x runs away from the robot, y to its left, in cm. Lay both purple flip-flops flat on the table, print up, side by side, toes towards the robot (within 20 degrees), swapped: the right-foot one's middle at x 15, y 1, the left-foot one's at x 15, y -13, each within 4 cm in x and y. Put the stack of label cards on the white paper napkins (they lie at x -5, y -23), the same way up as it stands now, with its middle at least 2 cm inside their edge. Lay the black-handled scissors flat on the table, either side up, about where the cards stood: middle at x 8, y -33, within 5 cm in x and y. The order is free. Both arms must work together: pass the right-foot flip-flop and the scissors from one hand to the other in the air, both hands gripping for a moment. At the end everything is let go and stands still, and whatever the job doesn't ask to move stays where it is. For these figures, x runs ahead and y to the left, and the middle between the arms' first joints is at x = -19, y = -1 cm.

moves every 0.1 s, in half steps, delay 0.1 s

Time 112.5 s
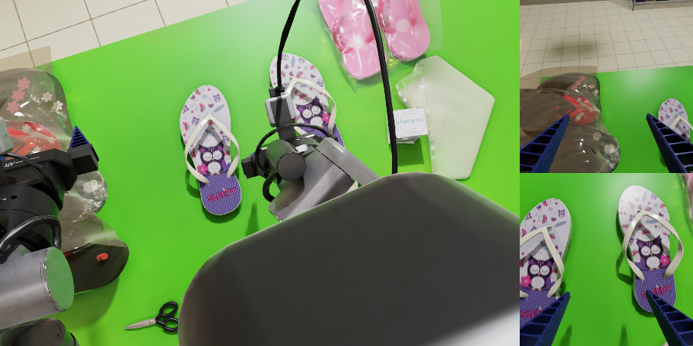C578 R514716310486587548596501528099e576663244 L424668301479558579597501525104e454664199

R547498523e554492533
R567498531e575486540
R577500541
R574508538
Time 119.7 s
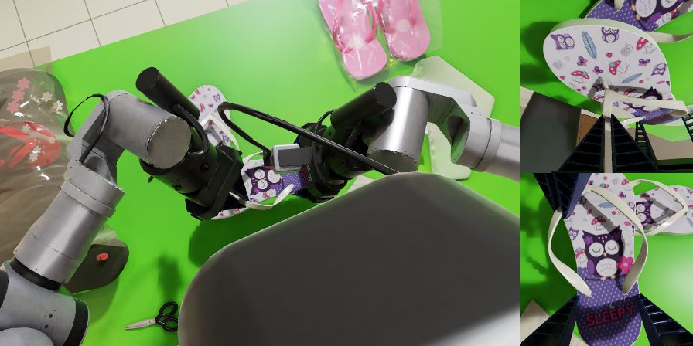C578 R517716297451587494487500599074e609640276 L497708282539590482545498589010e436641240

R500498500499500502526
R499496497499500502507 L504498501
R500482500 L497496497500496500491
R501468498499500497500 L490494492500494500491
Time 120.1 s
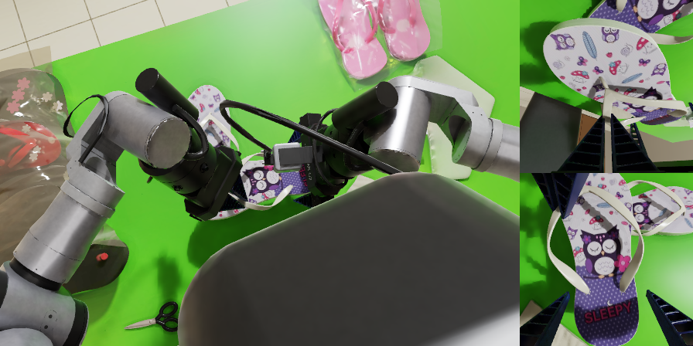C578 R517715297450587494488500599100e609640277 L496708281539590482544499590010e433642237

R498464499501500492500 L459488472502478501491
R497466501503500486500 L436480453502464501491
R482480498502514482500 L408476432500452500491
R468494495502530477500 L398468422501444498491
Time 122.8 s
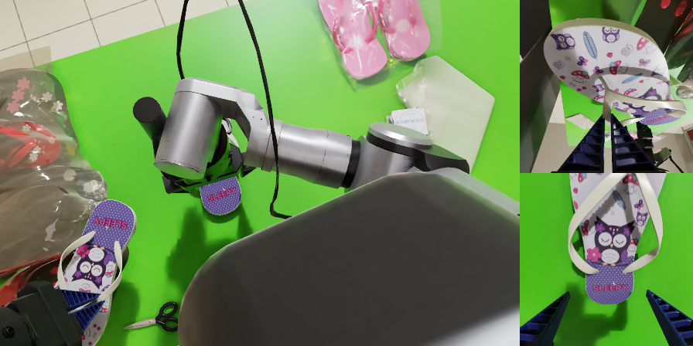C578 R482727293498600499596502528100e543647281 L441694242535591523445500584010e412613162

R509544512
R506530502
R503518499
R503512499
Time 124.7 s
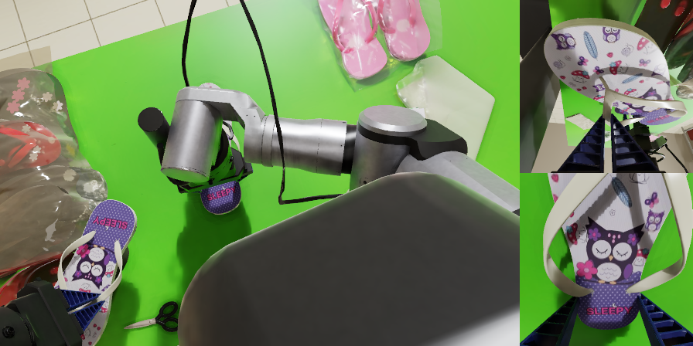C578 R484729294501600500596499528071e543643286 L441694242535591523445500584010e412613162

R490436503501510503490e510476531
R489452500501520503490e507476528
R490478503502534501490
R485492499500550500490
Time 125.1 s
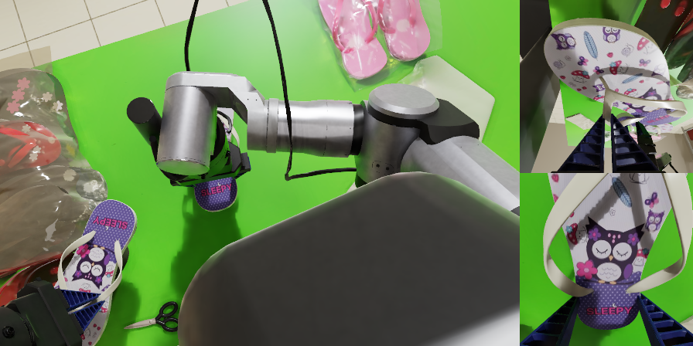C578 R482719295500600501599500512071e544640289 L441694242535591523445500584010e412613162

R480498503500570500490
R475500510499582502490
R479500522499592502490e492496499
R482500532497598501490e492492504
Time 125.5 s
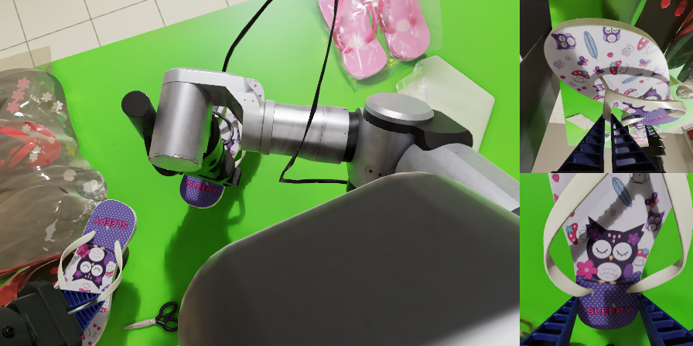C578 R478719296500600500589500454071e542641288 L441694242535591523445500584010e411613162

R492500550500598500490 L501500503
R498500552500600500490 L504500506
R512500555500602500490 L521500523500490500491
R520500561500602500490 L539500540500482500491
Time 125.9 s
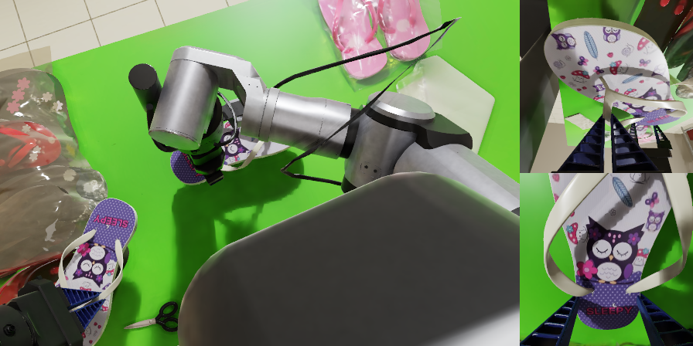C578 R477719307500600501533501406071e543641288 L442695244534591524442500581010e411616164

R540500566500600500490e531502514 L569498568503474499491
R551500565499600502490e541504517 L587496589503466499491
R563500561500598500490 L602500599501464498491
R568500553499596502490 L605508604501464498491
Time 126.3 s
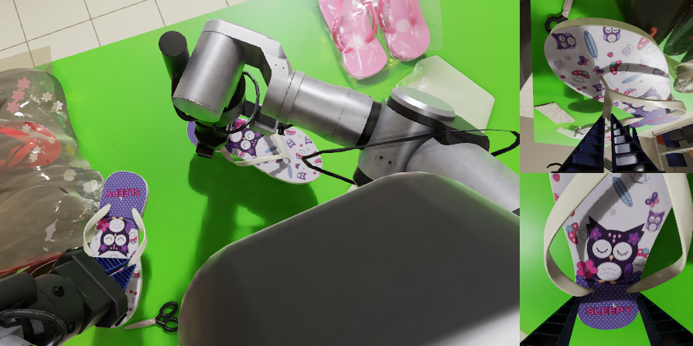C578 R487719320501600500459501409071e549642289 L457696261526591532422500563010e416632175

R570502542499586502490 L607528603503464499491e591640608
R569506532500576500490 L605546602503462499491e620626601
R554516520500558500490 L602560593499460497491
R542528513499544502490 L597566591498462499491
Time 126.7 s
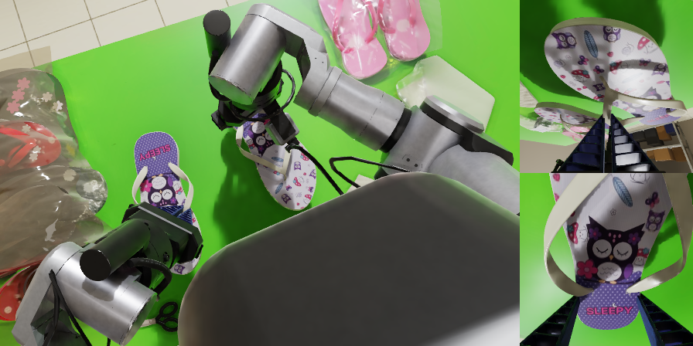C578 R500721327501600500417501444071e557646288 L477703283516590541407499537010e434655195

R525528507499526502490e521504501 L575568568496472499491
R517526506500514500490e515498505 L557564548496480499491
R509514505 L525546526497488501491
R504504501 L512526509
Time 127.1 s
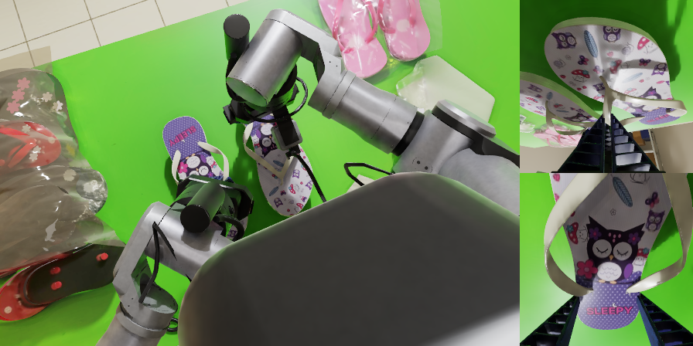C578 R504726328500600500410500456071e560647288 L490715295510590542402501522010e450662205

L499514502
L502504501
hold
hold
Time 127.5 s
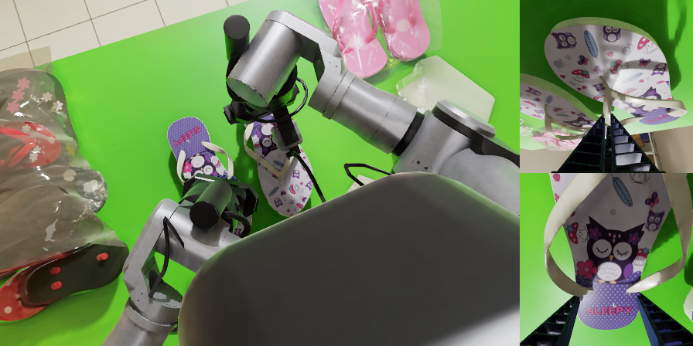C578 R504726328500600500410500456071e560647288 L490716295509590542402500521010e451663206

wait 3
R500506500 L499508497
R500514500 L499516497
R501526498 L501528498
R501532498 L501536498e489496502
R501530498 L499534497e485496505
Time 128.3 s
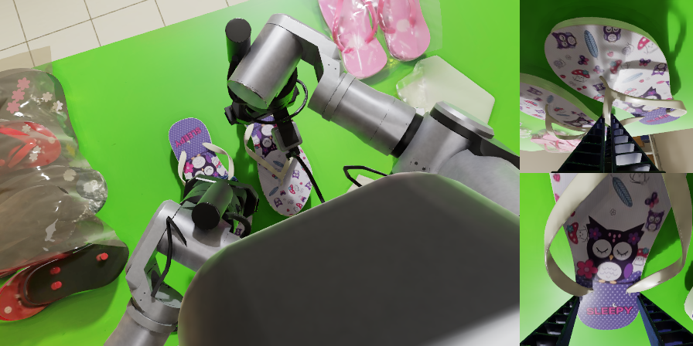C578 R504730329500600500410500456071e559647287 L490721295509590542402501521010e451663206

R501526498 L498526499
R499518497 L500516500
R499510497e501492509 L500510500
R498504499500498500531e504492512 L500506500500500500527
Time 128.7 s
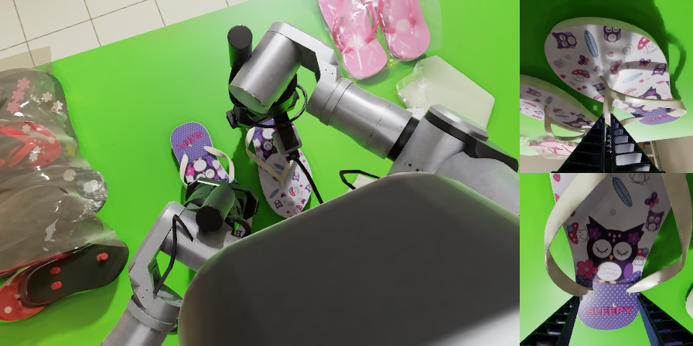C578 R504734328500600499410499456071e558647287 L490725295509591541402500521010e449662206

R503500503501498498531 L501502498500500500527e484494509
R500500500500500500525 L501500498500500500520e484494509
R500500500500500500506
hold
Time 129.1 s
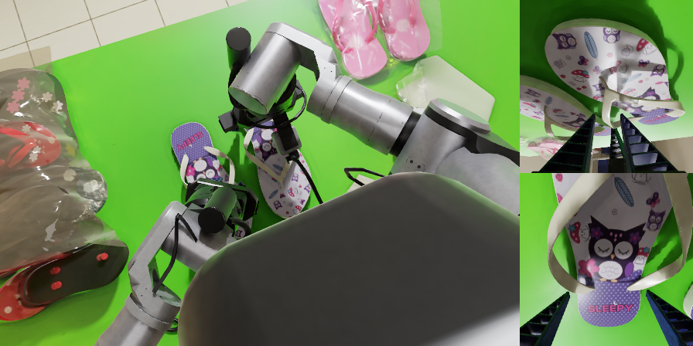C578 R504734328500600500410500456100e559647288 L489725295509591541402500521035e448662207

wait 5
R500486500 L500492500
R500474500 L500484500
R500446500 L496466499
R504426501499498502500 L495452496500502500500
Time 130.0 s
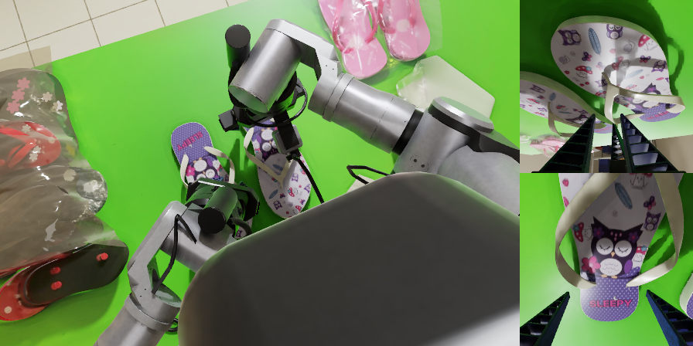C578 R505728328501600500410501456100e562646289 L490721294509591541402500521035e446661207

R532422501501482503500 L484448475499514502500
R560428499502468501500 L471452451497526503500
R602458495500452500500 L451472414495540502500
R624484492501440503500 L440488391494552504500
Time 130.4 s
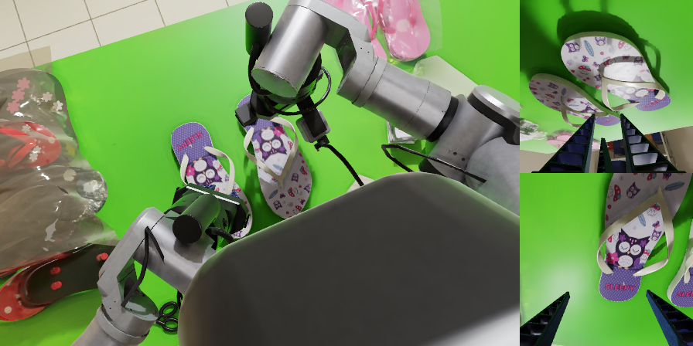C578 R517715327500600500423500436100e577643291 L485713284517592536408501540035e435655201

R646498490500436500495 L428498376493556506500
R645498489500432500495 L430496372493558506500e413414413
R648498492502432501500 L427498369493558508500e426404416
R649498488502434501500 L428498370493558508500
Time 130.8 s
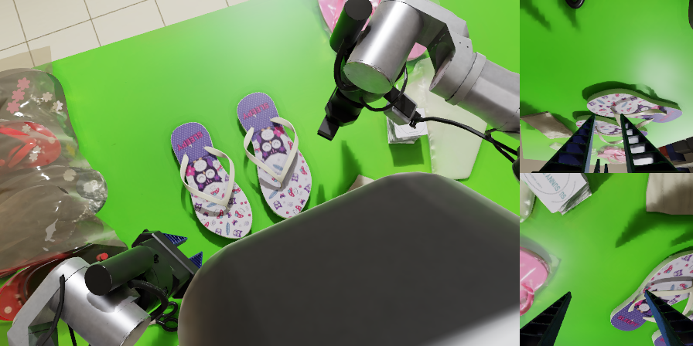C578 R547715325500600500465500406096e603635286 L470712256525594522434500575035e416638185

R638498489500440500500 L428506376495556509500
R629500492501444498500e572448460 L431512379495554509500
R591500497501462498500e543468469 L448528402495542507500
R559500496500478500500 L461542426496530505500e501474475
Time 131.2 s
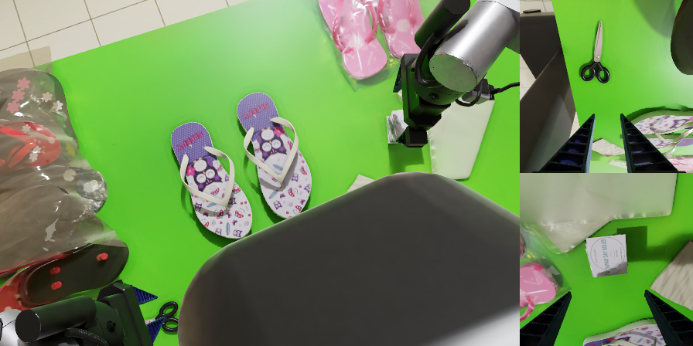C578 R573715323501600500505500400096e619625280 L457715233526596510468499595035e407620176

R525498501500490500500 L479542458497514503500e509506482
R513500500 L489536483499504502500
R499498502 L499520497
L497508497
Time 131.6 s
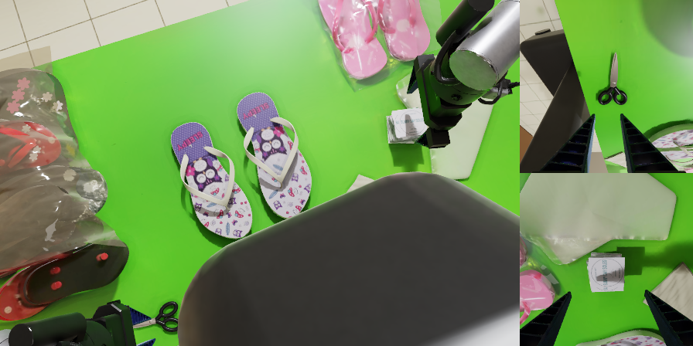C578 R576715323501600500509500400096e621623278 L455722228526596507475500597035e408619173

hold
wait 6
R500514500 L495500502
R501526498 L490500505
R502548494499502502500 L483516511
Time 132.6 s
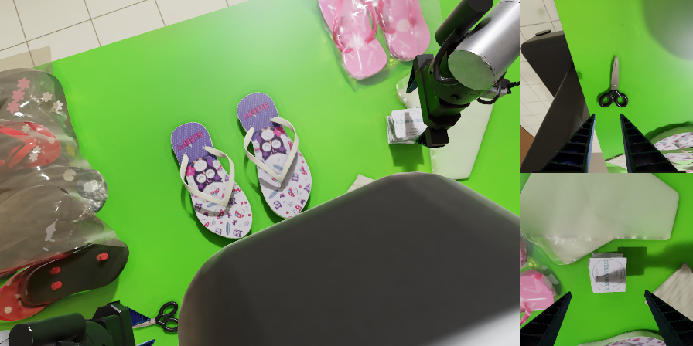C578 R576716324501600500509500400096e620624278 L454722228526596507475500597035e408619173

R504564495500504500500 L480530514499502502500
R505562493 L488544509
R502550494 L494550504
R501532498 L497542501
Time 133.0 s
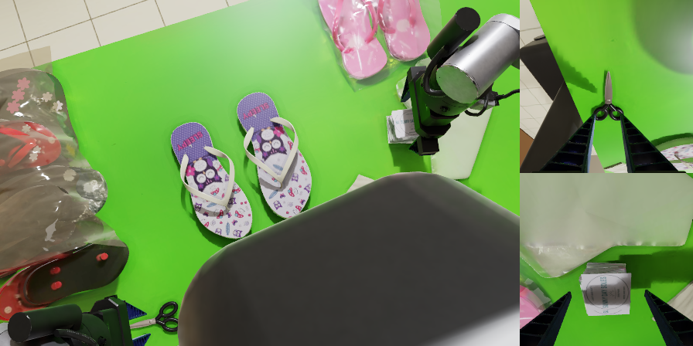C578 R576728323500600501507501400096e618630277 L451730229525597506477500597035e409624175

R501520496 L497530501
R500510500 L499520502
R501508498 L499514502
R501504498 L501508503
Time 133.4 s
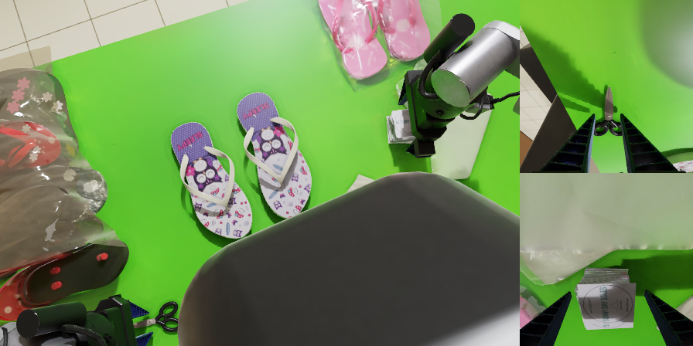C578 R576731323500600501507501400096e616632277 L451735229525597506476500597035e411627176

R501504498 L501504503
R501502498500500500460 L501502503501500498465
R501502498500500500460 L500502500500500500465
R500500500500500500460 L500500500500500500479
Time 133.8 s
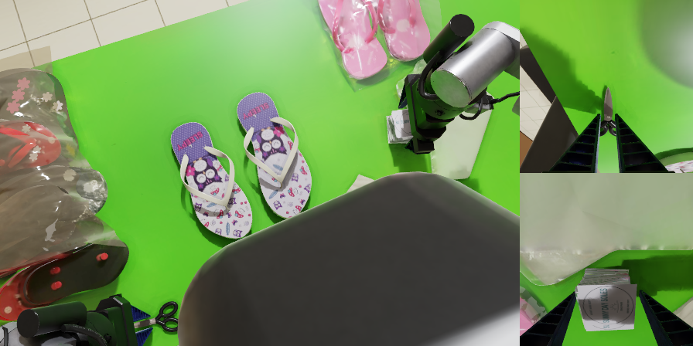C578 R576731323500600501507501400063e616632277 L451735230525597506477500597007e411628176

R500500500500500500460 L500500500500500500493
R500500500500500500460 L502508501500500500493
R500500500500500500460 L502508501500500500493
R500500500500500500460 L503506499
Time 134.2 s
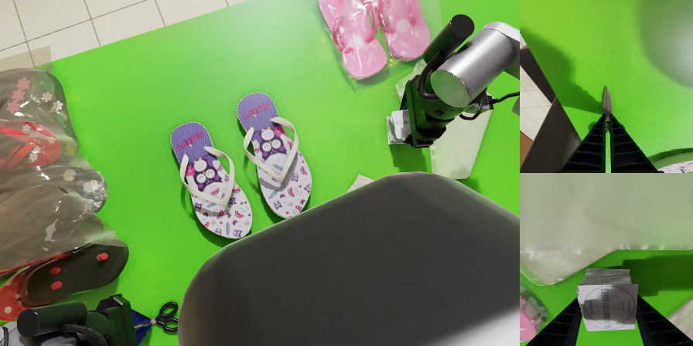C578 R576731323500600501507501400059e616632277 L451735230525597506477500597008e411627176

L501504498
L501500498
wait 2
R500492500 L501488498
R500484500 L501476498
R499470497 L499444502
R496460494 L502420501
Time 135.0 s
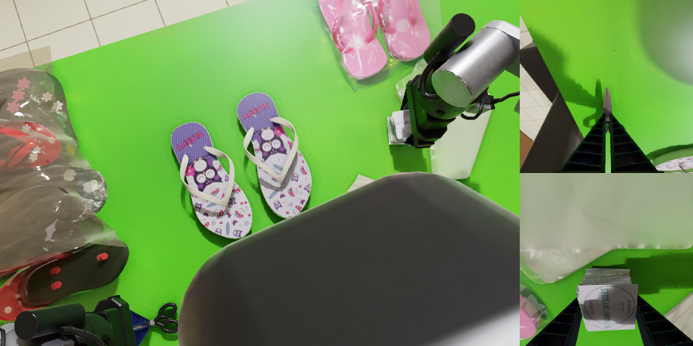C578 R576728322501600500507500400059e618630276 L451729229525597506476500597008e409624176

R478466460502490501490 L509412516
R464474425500482500490 L519412528500498500493
R449488390497476501490 L539434568503496499493
R442496374499474502490 L556458597503494499493
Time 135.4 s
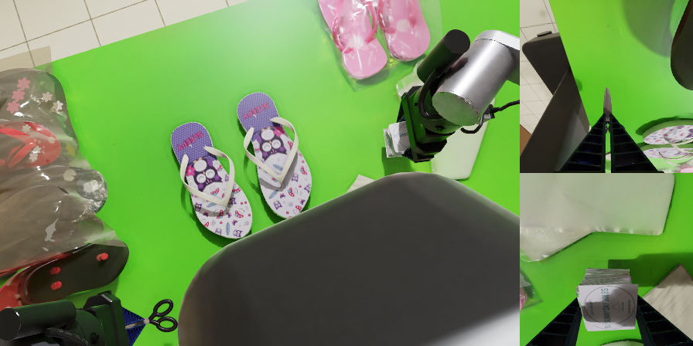C578 R570723310501600501517501401059e621629273 L454714235524597506474501597008e407621180

R437498362497472501490e505532453 L571478622503492499493e532612586
R435498363497472501490e494544451 L572492629502492501493e548614607
R441498383499478504490 L574496636503490499493
R450498397499480502490 L573498633502492501493
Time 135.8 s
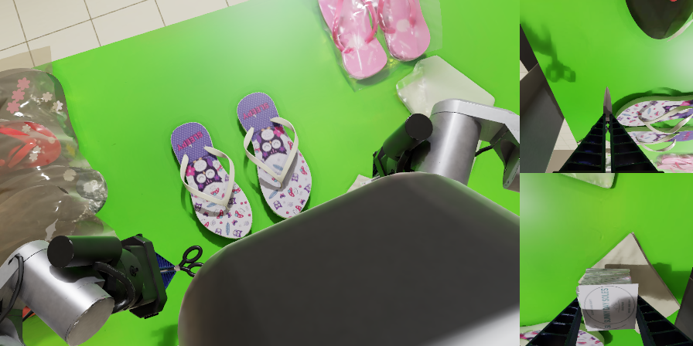C578 R558723283500600501535500406059e621634265 L469711261525597508467500594008e415638199

R471498438499488502490 L570500630500492500493
R484496469497494501490 L569498625500490500493
R497498497 L552500598499492502493e568524589
R494498500 L540500572499494502493e556514563
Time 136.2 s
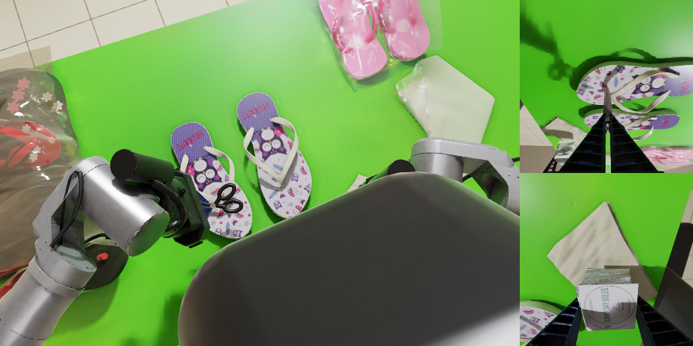C578 R555723275501600500540500409059e620637262 L483711285524597510462500593008e426646221

L518500538
L505498517
hold
hold
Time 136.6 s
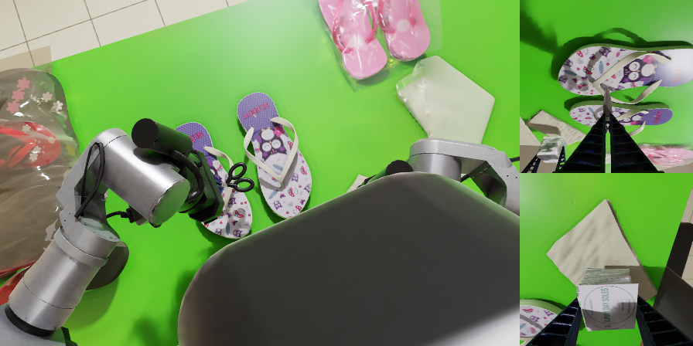C578 R554723275501600500540500409059e619638262 L485711290523597510460500592008e432648227

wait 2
R499504502
R499510502
R502520501
R503526499
R503526497
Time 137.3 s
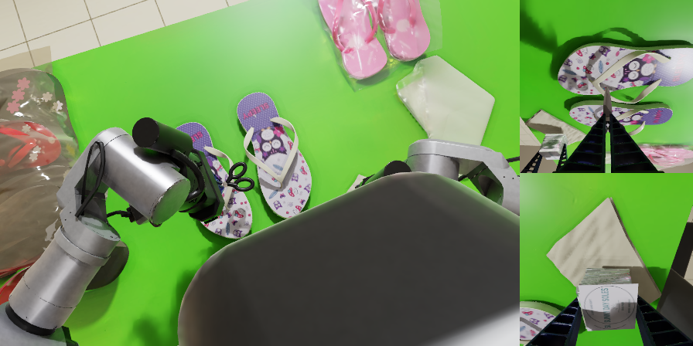C578 R554726276500600501540500408059e619638262 L486711290523597510460500592008e432648227

R503524497
R501518496
R501512496
R501506498500500500526
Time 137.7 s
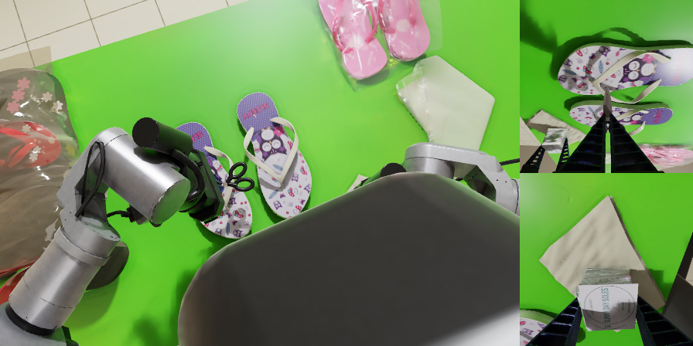C578 R554729275500600500540500408059e618640261 L486711290523597510460500592008e432648227

R503502499500500500526
R503502499500500500522
R503502499500500500505
hold
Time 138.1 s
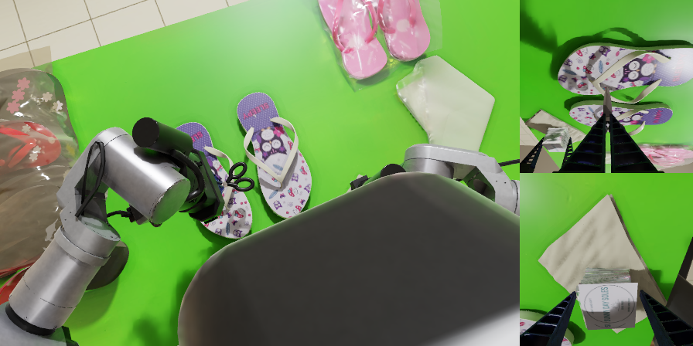C578 R554730275500600501540500408084e618639261 L486711290523597510460500592008e432648227

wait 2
R502484501
R500468500
R492436504
R487412506499500504500
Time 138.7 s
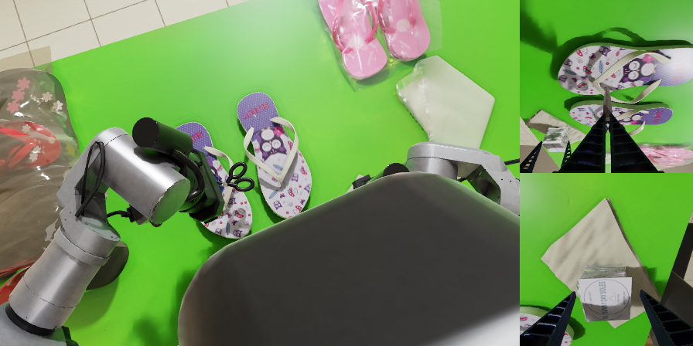C578 R555723274501600499540499408084e618638264 L486711290523597510460500592008e432648227

R447406529498498510500
R413414547496500516500
R377446564496500522496
R366478570494500523500
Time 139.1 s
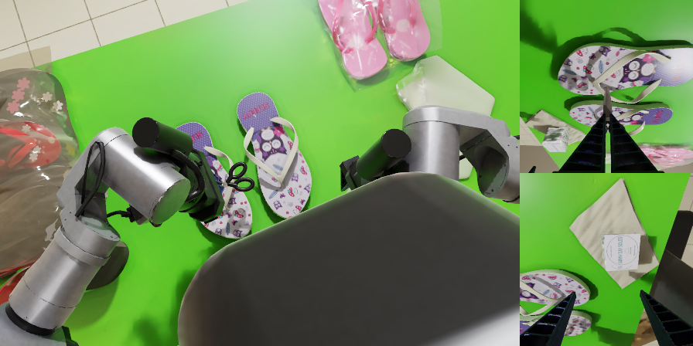C578 R539707281491599496541500409083e611639273 L486711290523597510460500592008e432648227

R362494569492500523500
R363498571492502523500
R383498559491502518500
R404500548493502514500
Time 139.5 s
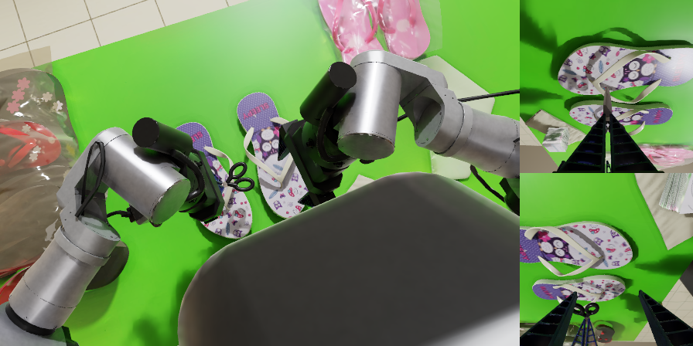C578 R512707294476596489541500409081e595645282 L486711290523597510460500592008e432648227

R443500528497500509500
R478500513
R494498504
R496498501
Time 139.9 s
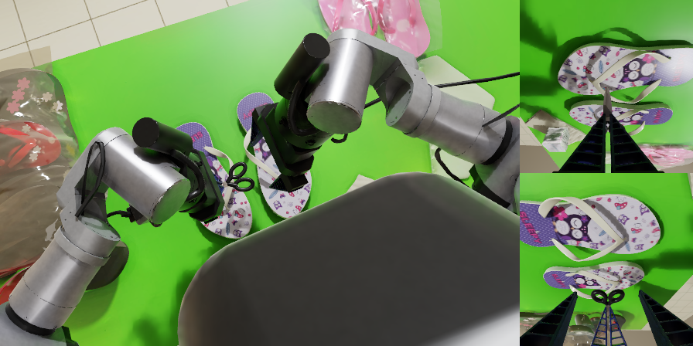C578 R505707298472595488541500409081e588646285 L486711290523597510460500592008e432648227

R496498499
R496498499
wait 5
R491506495
R484512492
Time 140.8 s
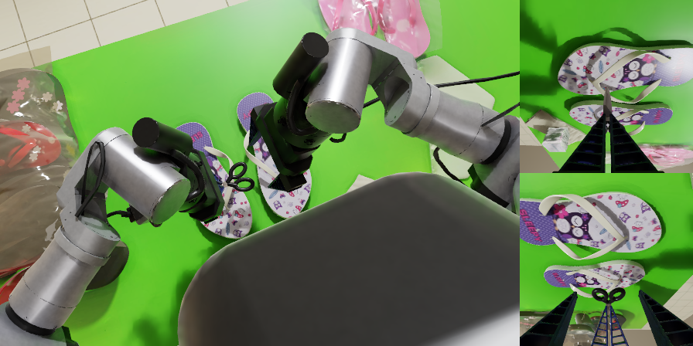C578 R504707298472595488541500409081e586647285 L486711290523597510460500592008e432648227

R473520486
R466526483
R470522483
R480516486
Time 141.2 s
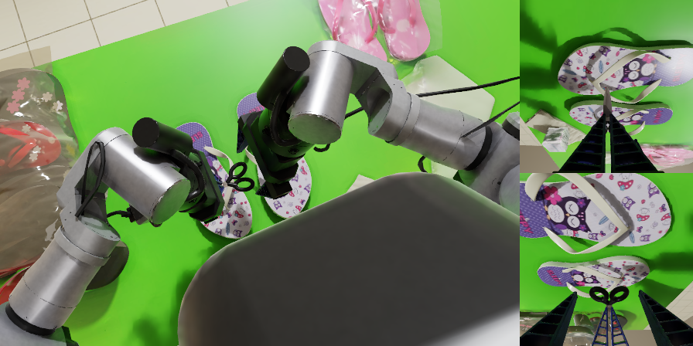C578 R498711295472595487541500409081e582649284 L486711290523597510460500592008e432648227

R488508493
R493504495
R498502499501500498460
R498502499501500498460
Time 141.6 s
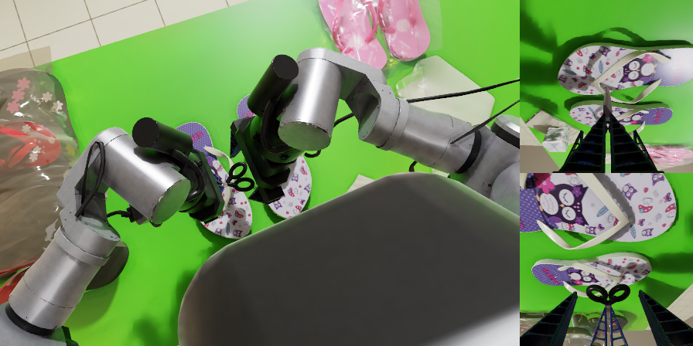C578 R496712294472595488541500409067e580650284 L486711290523597510460500592008e432648227

R500502500500500500460
R502502501500500500460
R502502501500500500460
R502502501500500500460
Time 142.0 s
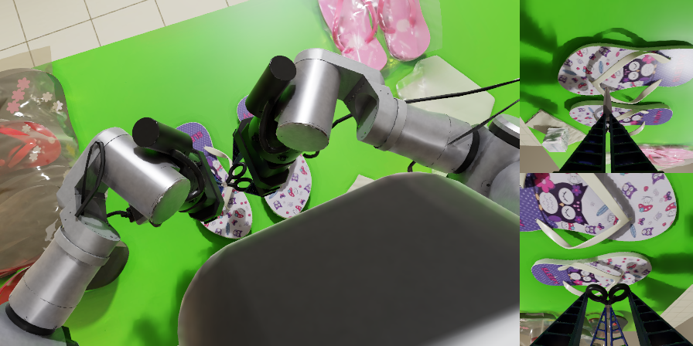C578 R495712294472595488541500409053e580650284 L485711290523597510460500592007e432648227

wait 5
L502498501500500500540
L502498501500500500540
L498500499500500500534
R500498500 L496500499500500500514
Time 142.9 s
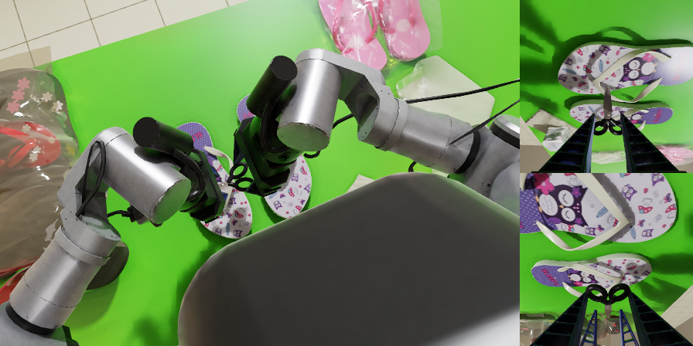C578 R496712294472595488541500409053e581649284 L486711290523597510460500592047e431647227

R517498506 L480492491499500502511
R535498510 L465482485499500502509
R572498524 L444472478499500504520
R599498532 L432464471498500506516
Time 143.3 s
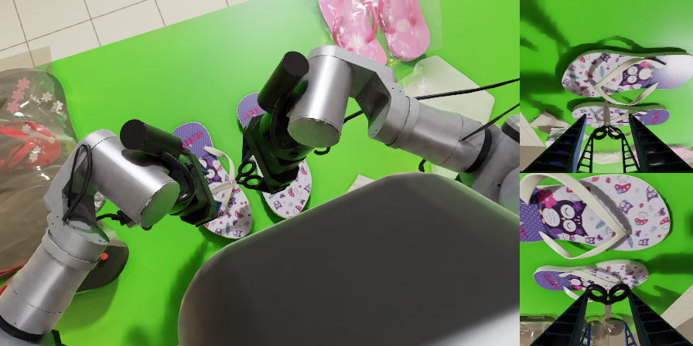C578 R504712296472595487542500409053e588647283 L479707287522597509460500592064e427645224

R627500544 L424460468497498508523
R635498545 L425460466497500508516
R642498548e584468463 L430462470498500506521
R640500547e572470460 L434464472498500506514
